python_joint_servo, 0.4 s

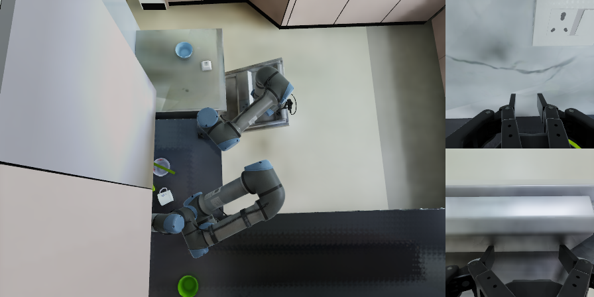R joints -230 -177 -89 0 87 38, -530 -563 387, -9 0 -100, -3 100 0, 88. L joints -65 -36 -150 -28 68 13, 374 222 1161, 85 -2 -52, -2 -100 2, 32. Camera -76 141 2418, 0 -20 -98, -100 2 0
right.servo_j([-4.010, -3.082, -1.555, -0.003, 1.513, 0.658])
right.gripper.move(0.088)
left.servo_j([-1.137, -0.625, -2.620, -0.497, 1.184, 0.224])
left.gripper.move(0.032)

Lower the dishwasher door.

right.servo_j([-4.015, -3.142, -1.484, -0.008, 1.509, 0.653])
